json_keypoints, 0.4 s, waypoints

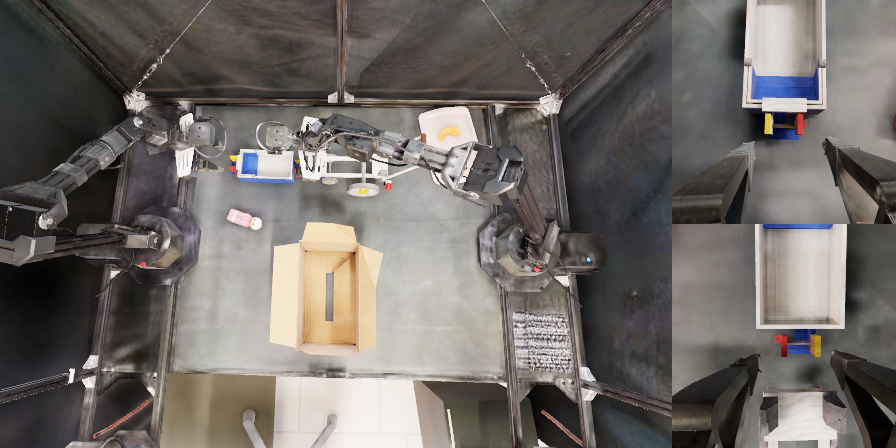R 212 102 80, -1 40 -92, 100 1 0, 51. L 219 309 82, 2 -57 -82, -100 -4 0, 51. Camera -144 -1 987, 21 1 -98, 2 -100 -1
{"right": {"points": [212.5, 53.8, 189.8, 176.5, 101.9, 80.1, 247.2, 102.4, 79.9]}, "left": {"points": [215.6, 376.9, 180.8, 183.2, 307.5, 81.9, 253.9, 310.1, 82.1]}}

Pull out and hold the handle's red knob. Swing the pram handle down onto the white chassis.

{"right": {"points": [213.9, 50.4, 192.7, 178.1, 97.7, 82.4, 249.7, 98.5, 82.8]}, "left": {"points": [214.1, 377.2, 177.1, 178.6, 308.1, 78.9, 250.1, 310.0, 77.8]}}
